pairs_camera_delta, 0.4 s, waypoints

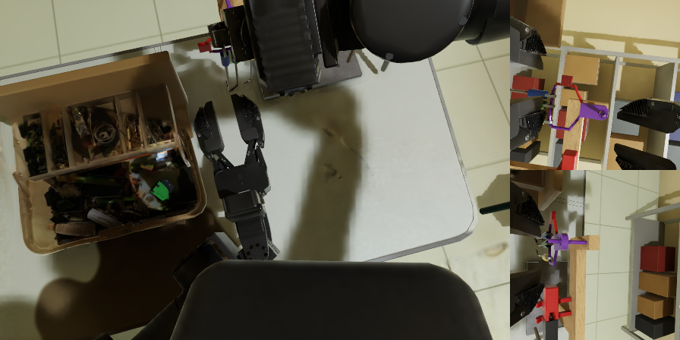R -7 -204 538, -13 -38 92, 97 -26 3, 40. L -53 -107 637, -26 -95 18, 96 -27 -6, 33. Camera 780, 0 -23 -97

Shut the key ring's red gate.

R: position x=+7 y=+5 z=-4 rotation rx=+0.1 ry=-0.3 rz=-0.1 grip=+1 | L: position x=+0 y=+0 z=+1 rotation rx=-0.1 ry=+0.0 rz=+0.1 grip=+1
